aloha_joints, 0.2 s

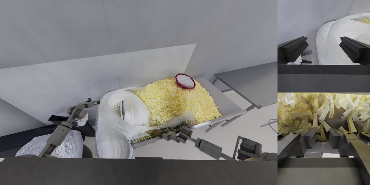R joints 108 -80 -131 -64 7 42 39, 459 -234 37, 44 16 -88, 34 -94 0, 31. L joints 77 97 -98 -81 12 45 -17, 697 467 257, 74 -1 -68, 0 -100 1, 74. Torso joints 235. Base. Camera 109 3 1048, 67 1 -74, 1 -100 0
[1.347, 1.690, -1.705, -1.412, 0.209, 0.781, -0.302, 1.00, 1.878, -1.394, -2.284, -1.112, 0.118, 0.735, 0.686, 0.42, 0.235, 0.000, 0.000, 0.000]

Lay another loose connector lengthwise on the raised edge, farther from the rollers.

[1.347, 1.690, -1.705, -1.412, 0.209, 0.781, -0.302, 1.00, 1.880, -1.397, -2.284, -1.099, 0.118, 0.727, 0.686, 0.45, 0.235, 0.000, 0.000, 0.000]
